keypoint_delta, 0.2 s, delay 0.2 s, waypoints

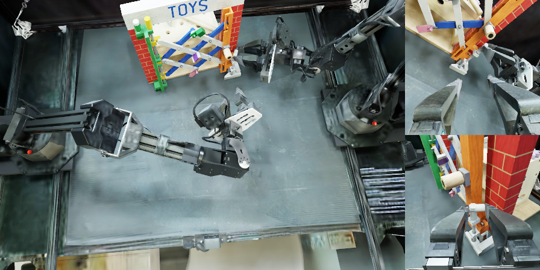R 95 705 488, -95 16 26, 26 4 96, 21. L 76 703 351, -2 25 97, 68 -70 19, 35. Camera 818, -1 95 32, 100 1 0

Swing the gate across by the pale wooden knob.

R499502499503502507498501491 L499500501504497500499504499
